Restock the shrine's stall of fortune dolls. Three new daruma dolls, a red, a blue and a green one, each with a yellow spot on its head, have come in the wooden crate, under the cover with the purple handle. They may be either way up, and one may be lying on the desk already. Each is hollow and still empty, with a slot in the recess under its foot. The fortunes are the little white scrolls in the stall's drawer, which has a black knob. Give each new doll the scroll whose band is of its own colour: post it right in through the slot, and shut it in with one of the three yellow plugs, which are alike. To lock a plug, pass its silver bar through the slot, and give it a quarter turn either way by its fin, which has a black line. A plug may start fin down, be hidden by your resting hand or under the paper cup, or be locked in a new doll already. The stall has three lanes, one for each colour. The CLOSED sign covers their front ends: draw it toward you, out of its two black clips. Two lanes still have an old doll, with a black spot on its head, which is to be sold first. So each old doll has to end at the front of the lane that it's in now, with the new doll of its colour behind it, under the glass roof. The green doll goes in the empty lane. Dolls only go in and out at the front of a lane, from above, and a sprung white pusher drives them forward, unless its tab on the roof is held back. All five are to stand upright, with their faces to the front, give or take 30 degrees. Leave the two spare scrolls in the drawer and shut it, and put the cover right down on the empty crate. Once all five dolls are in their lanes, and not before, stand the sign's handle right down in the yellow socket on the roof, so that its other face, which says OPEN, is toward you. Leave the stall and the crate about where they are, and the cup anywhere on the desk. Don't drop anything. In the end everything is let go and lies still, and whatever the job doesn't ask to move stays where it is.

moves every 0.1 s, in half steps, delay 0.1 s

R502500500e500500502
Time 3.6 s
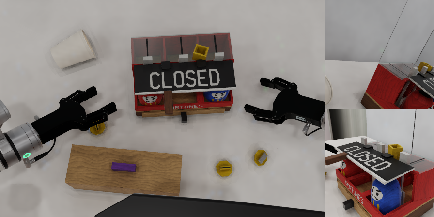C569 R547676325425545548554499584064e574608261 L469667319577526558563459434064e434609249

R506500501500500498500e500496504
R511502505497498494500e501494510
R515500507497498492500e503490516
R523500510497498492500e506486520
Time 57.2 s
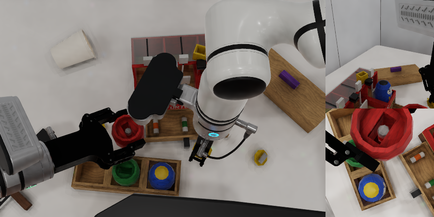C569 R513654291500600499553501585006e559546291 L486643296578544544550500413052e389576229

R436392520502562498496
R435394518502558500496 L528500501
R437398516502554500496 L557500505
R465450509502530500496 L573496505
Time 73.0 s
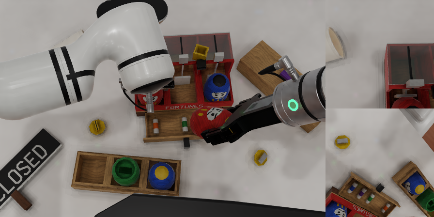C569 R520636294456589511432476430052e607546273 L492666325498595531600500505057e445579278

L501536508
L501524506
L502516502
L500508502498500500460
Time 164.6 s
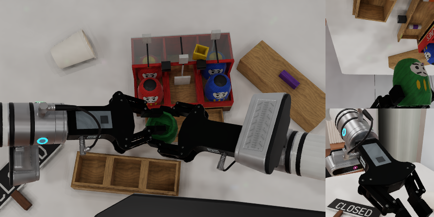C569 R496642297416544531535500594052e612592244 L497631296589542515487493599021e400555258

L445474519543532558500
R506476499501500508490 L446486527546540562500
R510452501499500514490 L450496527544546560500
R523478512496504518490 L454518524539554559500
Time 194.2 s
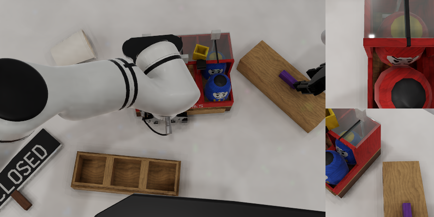C569 R570668329473592530574500567035e614566264 L499687315500599516600499507030e463574278

L497496512
L497496512
L497496510
L500500500500500500500
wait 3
R493506507
R487512513
R482520518
R480528520
R481530514
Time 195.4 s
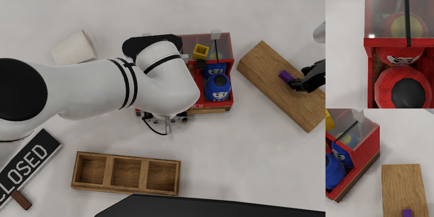C569 R568672332473592530575500567035e612569266 L499687315500599516600499507030e463574278

R483528512
R491520507
R492512505
R496506504502498500466
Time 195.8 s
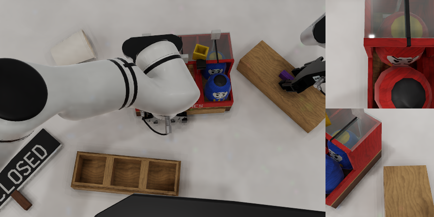C569 R566676334473592529574501567035e609572268 L499687315500599516600499507030e463574278

R498502504502498500466
R500500502500500500479
R500500502500500500489
R500500500500500500489
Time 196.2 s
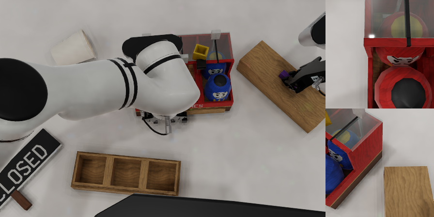C569 R566677334473592530574500567012e609573268 L499687315500599516600499507030e462574278

R502500500500500500489
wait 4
R500486500 L499488492
R500474500 L498478482
R501458490502494500490 L500454476
R502448474502488500490 L502436474
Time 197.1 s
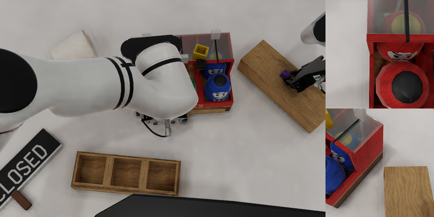C569 R565672333472591529572501569012e611570266 L499682312500599516600499507030e459569280

R510456435500478500490 L490438477506510497500
R513464402500468500490 L478446476511520493500
R516472388498466498490 L448470477523542486500
R512484439500482498490 L459488486519534488500
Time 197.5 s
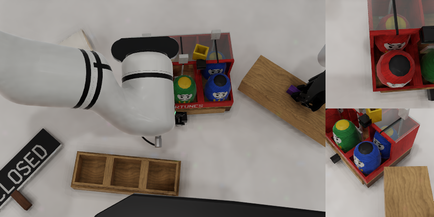C569 R565664315466591522555501584012e618562259 L495673308509596526599493489030e449559282

R511484441500484500490 L450498480519534490500
R502486458502484500490 L472496482519530488500
R491488447498486498490 L441504465525542492500
R472480436500476500490 L433500470537556491500
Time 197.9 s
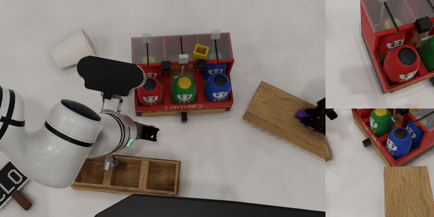C569 R565662305464592518545500589012e622558252 L488671305525590537591491461030e429559278

R482488455500484500490 L435506470524534496500
R469492469500488500490 L439502469522534502500
R438488459502482500490 L431498466535554505500
R406488462502482500490 L406508456533558513500
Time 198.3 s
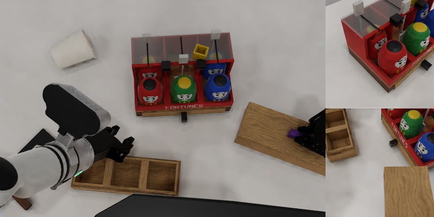C569 R557660294462592512534501594012e621557254 L475671299541579545571504429030e407565264

R390492478502484500490 L400508459530556519500
R374492487504482502490 L406504462524556526500
R368494488502484502490e436544586 L400510455517558535500e458464434
R364496486502484502490e420544590 L408506458509560535500e469462445
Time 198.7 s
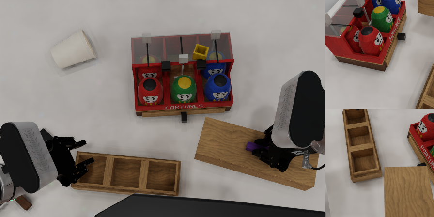C569 R535659290462592510528501596012e612563266 L457672291547579540530529409030e392562247

R362492486504482504490 L406506458502560540500
R362494482502484504490 L405510448490560541500
R366498482500486502490 L414500462486566539500e498480496
R366496480500486502490 L417500465477566536500e508492521
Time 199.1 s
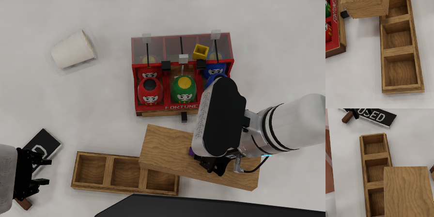C569 R508659288461592508520500598012e593571281 L439672284535592518475528407030e390556243

R365496478500486500490 L413508448467568537500
R372498480500486502490 L451510464472552523500
R377500477500486502490 L482520478479538512500
R428516482500492500490 L508530475486520505500
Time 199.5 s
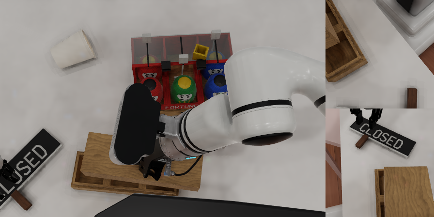C569 R484659286460592505513500599012e572576287 L423676274516598488437501422030e393556250

R469528487 L527530486498506498500
R496522496 L523516492
R496504496 L513504493
R496498498 L508500499
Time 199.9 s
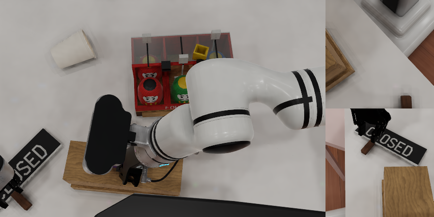C569 R480663285460592504511500599012e565578287 L425679273516598486435500424030e395560253

R498498498 L508500499
R498498498 L508500497
R498498498 L508500497
L504500500
hold
